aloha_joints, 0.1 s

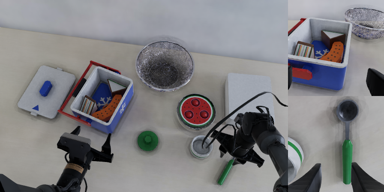R joints 18 105 -64 7 58 33, 297 -230 63, -13 6 -99, -46 -89 1, 37. L joints -45 87 -7 -46 -60 12, 281 196 133, 93 -9 -35, -10 -100 -1, 93. Camera 8 -3 963, 45 7 -89, 16 -99 0
[-0.780, 1.517, -0.128, -0.808, -1.046, 0.205, 0.93, 0.320, 1.835, -1.109, 0.114, 1.016, 0.568, 0.37]

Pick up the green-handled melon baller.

[-0.780, 1.517, -0.128, -0.808, -1.046, 0.205, 0.94, 0.287, 1.819, -1.090, 0.106, 1.008, 0.515, 0.36]
